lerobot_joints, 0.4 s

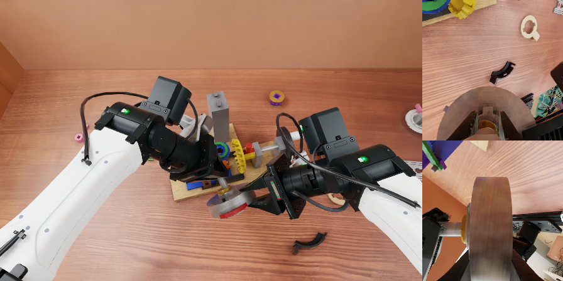R joints 21 82 64 -50 -49 79, 235 -23 219, -4 79 -61, -75 -43 -50, 26. L joints -22 92 80 -61 36 -28, 282 36 217, 0 -63 -78, 4 -78 63, 15. Camera 54 8 754, 49 8 -87, 5 -100 -6
{"right_j1.pos": 21.4, "right_j2.pos": 81.5, "right_j3.pos": 63.5, "right_j4.pos": -50.3, "right_j5.pos": -49.0, "right_j6.pos": 78.8, "right_grip.pos": 28, "left_j1.pos": -21.8, "left_j2.pos": 92.5, "left_j3.pos": 79.8, "left_j4.pos": -61.3, "left_j5.pos": 36.1, "left_j6.pos": -28.5, "left_grip.pos": 17}

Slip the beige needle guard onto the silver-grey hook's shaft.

{"right_j1.pos": 21.5, "right_j2.pos": 81.5, "right_j3.pos": 63.7, "right_j4.pos": -50.2, "right_j5.pos": -48.9, "right_j6.pos": 79.3, "right_grip.pos": 0, "left_j1.pos": -22.0, "left_j2.pos": 92.5, "left_j3.pos": 79.7, "left_j4.pos": -61.3, "left_j5.pos": 35.7, "left_j6.pos": -28.6, "left_grip.pos": 32}
